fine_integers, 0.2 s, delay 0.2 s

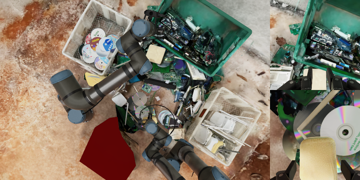R 192 -118 54, 0 0 -100, 91 41 0, 88. L 741 148 425, 44 -14 -88, 15 -96 23, 32. Camera 324 57 1482, 3 3 -100, 46 -89 -1
19200,-11835,5395,17125,26333,27,8756,74101,14767,42535,28586,3000,6500,3160

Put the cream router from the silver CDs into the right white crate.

19160,-11842,4506,17149,26318,27,8760,74097,14785,42552,28585,3000,6499,3109
